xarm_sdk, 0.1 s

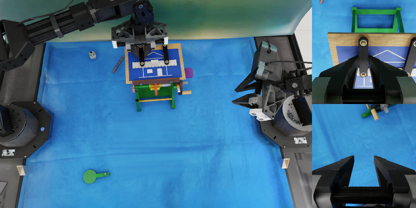R 20 -231 226, 20 54 -82, 94 -35 0, 31. L 180 34 203, -1 0 -100, 6 -100 0, 14. Camera -207 3 771, 36 -1 -93, -3 -100 0
right.set_servo_cartesian([20.1, -231.1, 225.6, 180.0, -35.1, 69.8])
right.set_gripper_position(395)
left.set_servo_cartesian([180.3, 33.6, 203.3, -180.0, 0.4, 3.2])
left.set_gripper_position(172)

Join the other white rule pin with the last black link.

right.set_servo_cartesian([20.0, -231.1, 225.6, 180.0, -35.0, 69.8])
right.set_gripper_position(410)
left.set_servo_cartesian([180.3, 35.4, 201.6, -179.8, 0.5, 3.2])
left.set_gripper_position(0)
